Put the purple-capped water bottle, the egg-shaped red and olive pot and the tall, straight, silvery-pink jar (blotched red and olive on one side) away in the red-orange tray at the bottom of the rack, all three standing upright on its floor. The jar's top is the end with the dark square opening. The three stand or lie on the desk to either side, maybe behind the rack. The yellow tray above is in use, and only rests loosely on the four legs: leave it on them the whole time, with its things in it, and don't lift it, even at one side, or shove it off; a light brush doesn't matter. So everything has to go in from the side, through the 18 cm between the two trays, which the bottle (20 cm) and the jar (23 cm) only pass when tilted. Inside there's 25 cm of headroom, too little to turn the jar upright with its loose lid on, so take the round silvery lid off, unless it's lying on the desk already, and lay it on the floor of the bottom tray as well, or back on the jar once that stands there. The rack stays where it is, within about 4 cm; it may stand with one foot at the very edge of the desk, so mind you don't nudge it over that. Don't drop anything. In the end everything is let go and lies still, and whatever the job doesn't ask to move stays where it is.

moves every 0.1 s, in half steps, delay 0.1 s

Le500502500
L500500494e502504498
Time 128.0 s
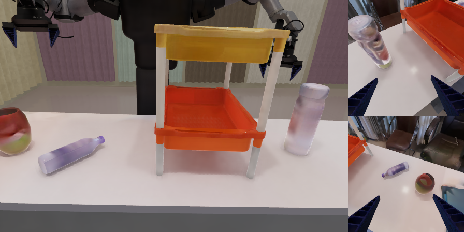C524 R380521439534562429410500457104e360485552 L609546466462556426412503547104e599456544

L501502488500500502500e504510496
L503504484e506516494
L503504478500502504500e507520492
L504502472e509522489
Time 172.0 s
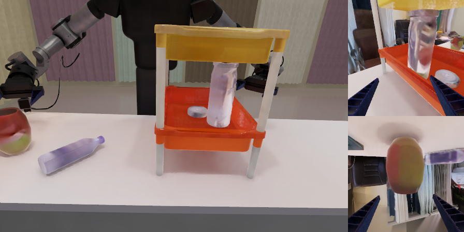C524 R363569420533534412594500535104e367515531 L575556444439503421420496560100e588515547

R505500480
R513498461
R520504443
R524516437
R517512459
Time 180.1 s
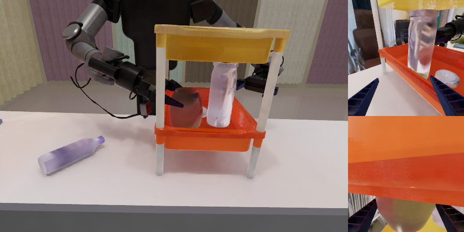C524 R514554405588534468534500594101e406519476 L575556444439503421420496560100e588515547

R498512498
R496508498
R496502496
R496500496
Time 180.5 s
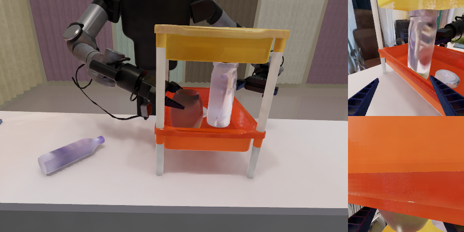C524 R514556406588534468534500594101e407520476 L575556444439503421420496560100e588515547

R496500496
R498500496
hold
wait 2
R498500500500502500514
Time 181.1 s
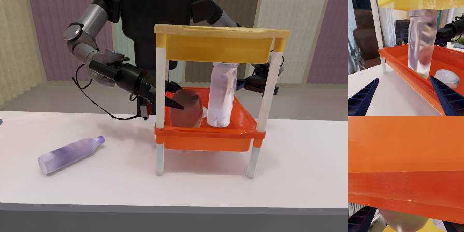C524 R514556405588534468534500594101e407520476 L575556444439503421420496560100e588515547

hold
hold
R500506502
R500504502
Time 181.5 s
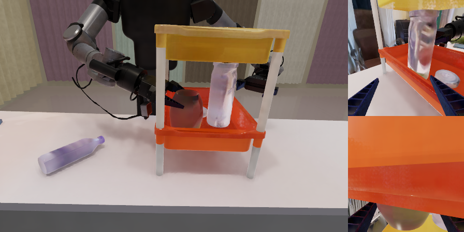C524 R514555405588534467535500594103e407520476 L575556444439503421420496560100e588515547

R498504502
R488490505
R477476509
R455478511500500502500
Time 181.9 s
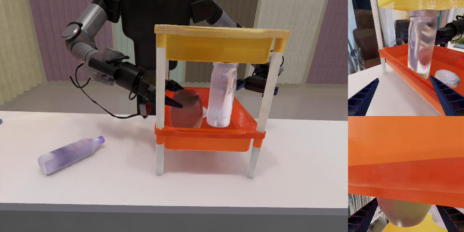C524 R512554405588534467535500594103e404519477 L575556444439503421420496560100e588515547

R439488516500500504500
R429496517
R455496513
R457494509500502504500
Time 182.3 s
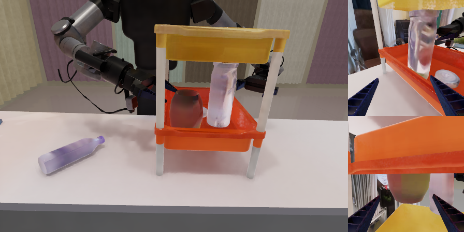C524 R500552408587536467535501594103e393516479 L575556444439503421420496560100e588515547

R451492509
R449498509498500506500
R461496510
R468492506
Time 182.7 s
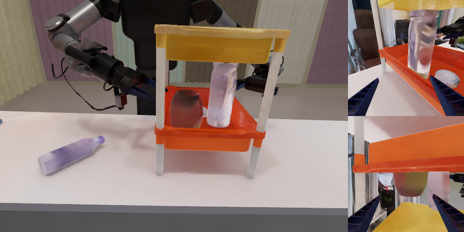C524 R490551410586539466536503593103e386513483 L575556444439503421420496560100e588515547

R482496503
R488498503500502502500
R486496503
R484500503500500504500
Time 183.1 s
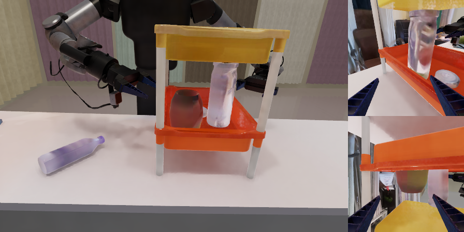C524 R487550410585539465536503593103e383512484 L575556444439503421420496560100e588515547

R488500503
R488498501
R490498503498498502500
R490498501
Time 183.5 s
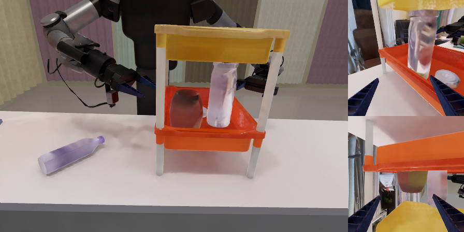C524 R484551411585541466536504593103e381511485 L575556444439503421420496560100e588515547

R490498501
R492498501
R496498500
hold
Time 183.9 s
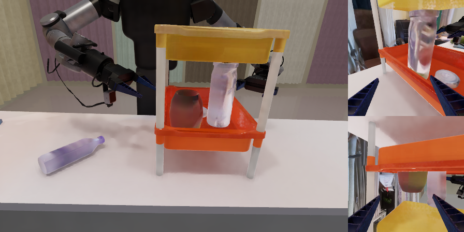C524 R483551411585541466536505593103e380510485 L575556444439503421420496560100e588515547

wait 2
R500506504498496506500e500494496
R501530516489484521500e503484484
R498562528477468541500e508472468
R478592531468456560500e515460457
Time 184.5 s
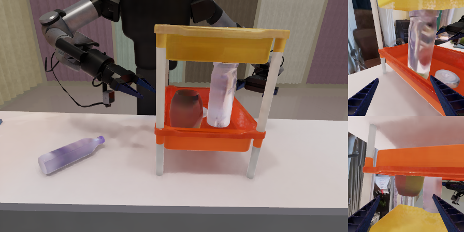C524 R483555414583548470526514595103e381508483 L575556444439503421420496560100e588515547

R443608518463448574500e517450453
R402608500460442586500e521442451
R361594475460444592500e521436453
R331564449462448592500e519432459
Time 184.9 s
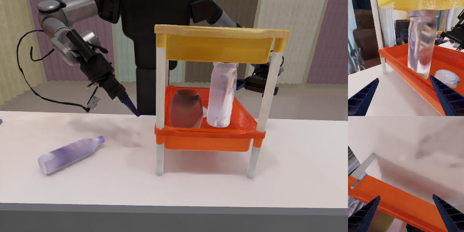C524 R464578415549585480465541584103e385496474 L575556444439503421420496560100e588515547

R318532432468456586500e518436467
R327500425473466576500e516442475
R358482435480476561500e511454483
R413480458488486537500e507472490
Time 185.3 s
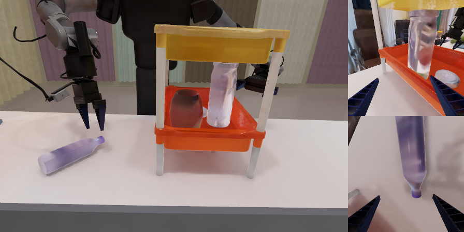C524 R433582403509595471428527564103e387486468 L575556444439503421420496560100e588515547

R465490484495496514500e502488496
R490500497
hold
hold
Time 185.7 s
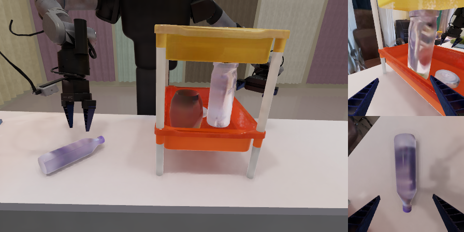C524 R426580400500594467423521560103e388484467 L575556444439503421420496560100e588515547

hold
R499522492500500500487
R501546484500500500487
R501556486502502500492
R497552486
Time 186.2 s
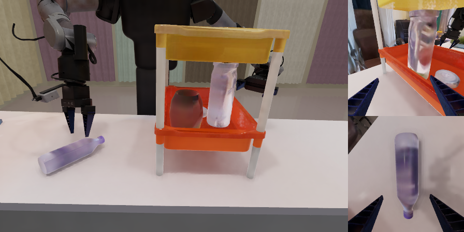C524 R426587397500595467423521560091e392488466 L575556444439503421420496560100e588515547

R495548484
R495550486
R497538490
R496526494
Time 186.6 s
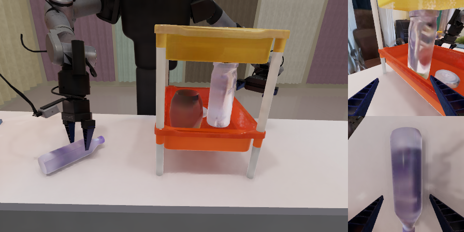C524 R426595395500595468423521560091e397494465 L575556444439503421420496560100e588515547

R496516494
R500512496
R500504498500500500460
R502502500500500500460
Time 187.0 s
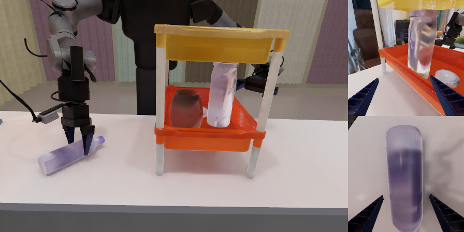C524 R425598394500595468423520561084e400496465 L575556444439503421420496560100e588515547

R502500500500500500460
R500500500500500500460
R500500500500500500460
R502500500500500500460
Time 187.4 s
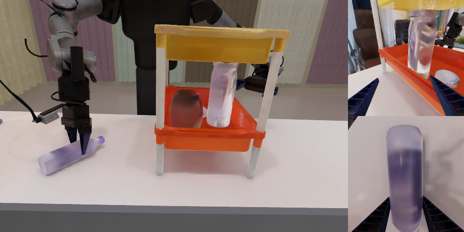C524 R426598394500595468423520561057e400496465 L575556444439503421420496560100e588515547

R500500500500500500460
R500492500
R500484500
R502466498
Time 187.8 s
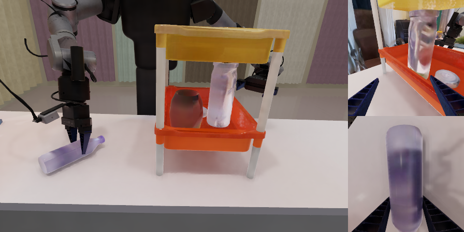C524 R426598394500595468423520561057e399495465 L575556444439503421420496560100e588515547

R502452496
R502430494
R502414494
R505404492
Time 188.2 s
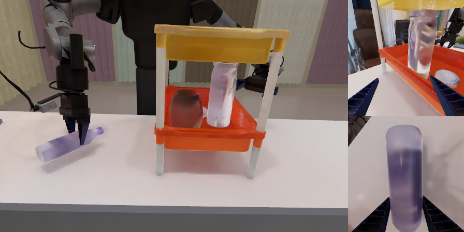C524 R425587395499595469423519561057e395489465 L575556444439503421420496560100e588515547

R506406494
R506444496
R506478494
hold
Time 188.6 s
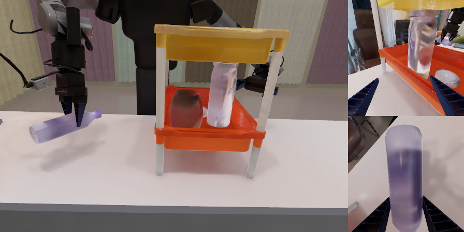C524 R425573394499595468423520561057e391481465 L575556444439503421420496560100e588515547

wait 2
R508502505500502496490e498502502
R527510522507508488490e500512502
R553518544517516479490e502524502
R580524563528522470490e506538502
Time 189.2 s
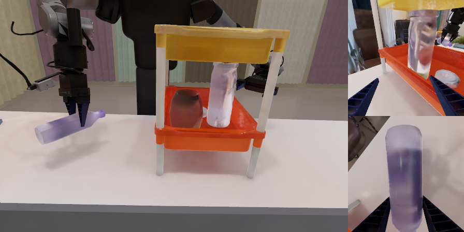C524 R429575397503596472427522565057e391483466 L575556444439503421420496560100e588515547

R603522581537528460490e508548507
R614512594543536455490e505556512
R622494600551538451490e505564516
R628472603558538446490e505568522
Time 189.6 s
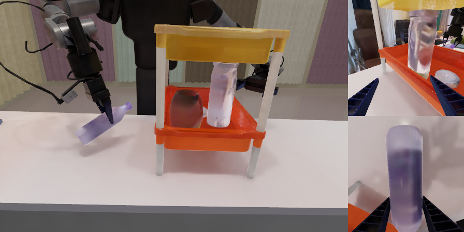C524 R451578415528596496450518585057e393493467 L575556444439503421420496560100e588515547

R620448596562538444490e504570528
R603428585564536444490e502570534
R586408570564534442490e502568538
R561396550562532444490e501564542
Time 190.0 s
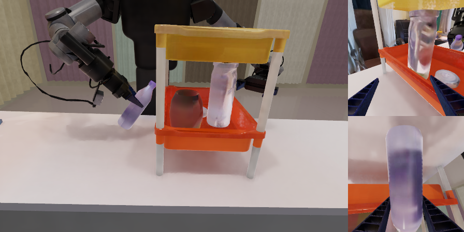C524 R475566435565572523477490597057e394507473 L575556444439503421420496560100e588515547

R534394534558528446490e501558544
R511398519551524449490e501552544
R493410510543520457490e501544540
R484424503532514464490e502534534
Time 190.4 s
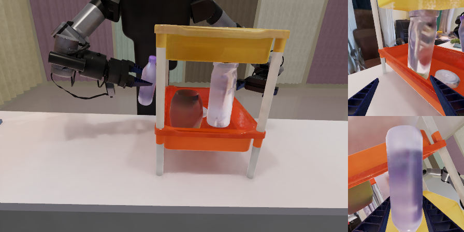C524 R481545442590531530485458589057e394518481 L575556444439503421420496560100e588515547

R482444501524510471490e502524526
R486466497513508483490e501514516
R492488497505504492490e499506508
R500494500
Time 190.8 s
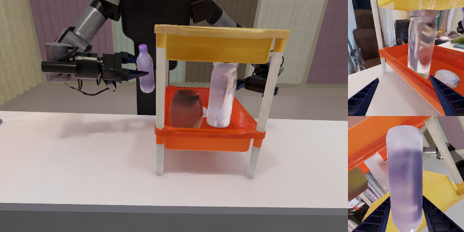C524 R478536442596512527483448584057e394523486 L575556444439503421420496560100e588515547

hold
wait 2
R524494500503506486490
R548494497506514472490
R558498498508516468490
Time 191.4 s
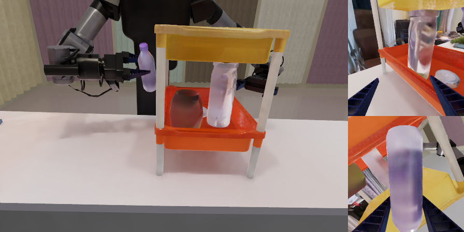C524 R482535442597505524482449584057e396526488 L575556444439503421420496560100e588515547

R552498495508518472490
R534496496505512482490
R516496499503506490490
R520500497501508490490
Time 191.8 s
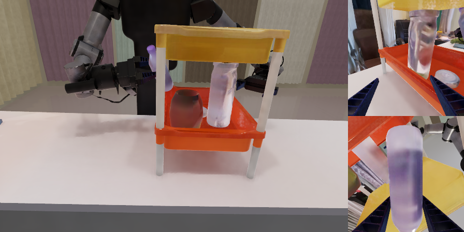C524 R491534442598488515481448583057e404533494 L575556444439503421420496560100e588515547

R530506498501512490490
R530514500498510496490
R526518500492508499490
R526522500488506505490
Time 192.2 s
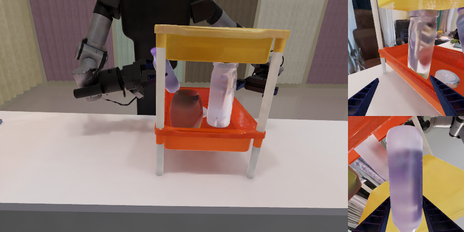C524 R497537441598484507486452586057e408536497 L575556444439503421420496560100e588515547

R524528502487504509490
R522528501483502513490
R524528504481502515490
R524524502477498517490
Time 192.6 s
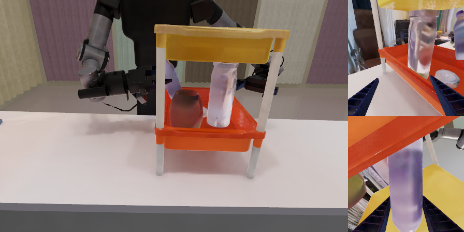C524 R501543441600494505493460592057e409536496 L575556444439503421420496560100e588515547

R522524501475496518490e487486479
R518524499473496520490e484482475
R518526503471494520490
R518522503471492520490
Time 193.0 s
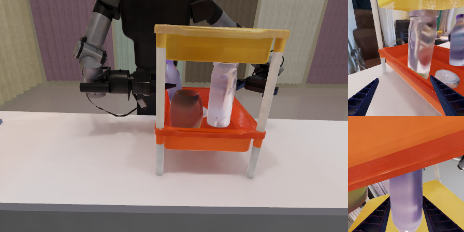C524 R505549441599509508494478597057e407533493 L575556444439503421420496560100e588515547

R516518501475492518490
R510512501481494513490
R510508501485496509490
R510508501488496507490
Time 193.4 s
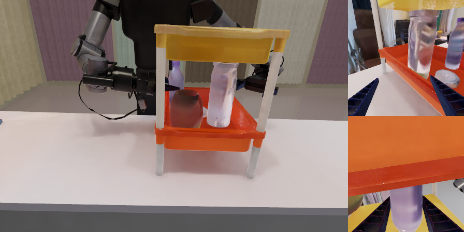C524 R507552441598520510492490599057e407532490 L575556444439503421420496560100e588515547

R510504501490496505490
R510506501490498505490
R510506501490498505490
R508502501492498503490
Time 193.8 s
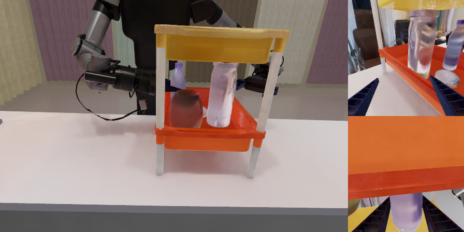C524 R509554441596525510491498600057e407531489 L575556444439503421420496560100e588515547

R504502500
R502506500
R502504500
hold
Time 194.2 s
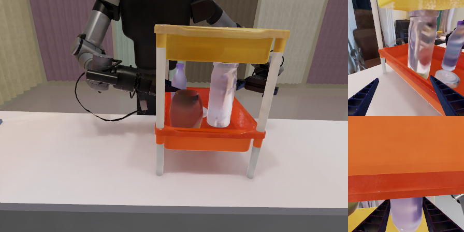C524 R510555441596526509490500600057e407531489 L575556444439503421420496560100e588515547

hold
hold
R502500502500498500523
R500500502500498500523
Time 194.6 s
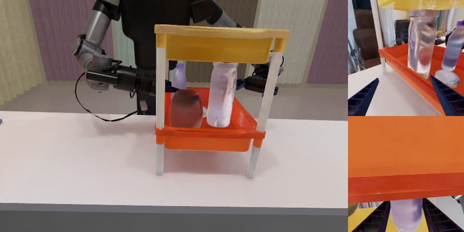C524 R510555441596526509490500600058e408531489 L575556444439503421420496560100e588515547

R500500500500500500519
hold
hold
hold
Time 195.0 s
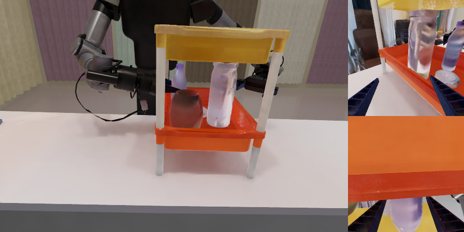C524 R510555441596526510490500599078e407531488 L575556444439503421420496560100e588515547

hold
R470498500502500500500
R444496500504500502500
R438496496506502502500
R454492499
R476494500
